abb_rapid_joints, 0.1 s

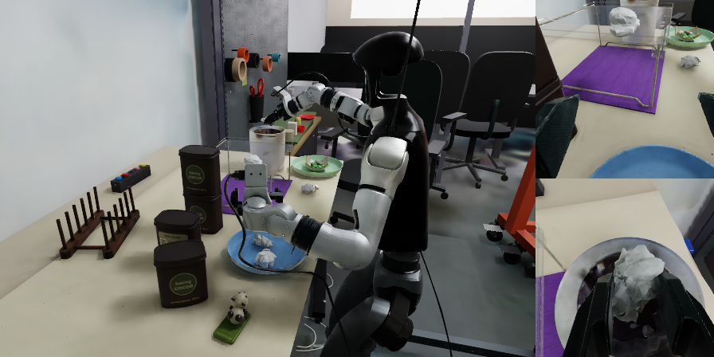R joints -71 -69 29 52 57 47 13, 432 -386 191, 84 -14 -52, -16 -99 0, 29. L joints -17 43 8 -8 -34 18 -68, 286 108 140, 33 -93 -16, -94 -33 0, 85. Camera -10 859 506, 31 -87 -38, -94 -34 0
T_ROB_R: MoveAbsJ [-71.2,-68.9,29.1,51.6,57.5,46.6,12.8], vmax, fine, tool0;
T_ROB_R: g_MoveTo 29.0;
T_ROB_L: MoveAbsJ [-17.3,43.2,8.3,-7.7,-34.4,18.1,-67.7], vmax, fine, tool0;
T_ROB_L: g_MoveTo 84.7;

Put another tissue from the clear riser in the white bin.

T_ROB_R: MoveAbsJ [-70.1,-68.3,29.0,51.8,57.4,45.1,12.5], vmax, fine, tool0;
T_ROB_R: g_MoveTo 0.0;
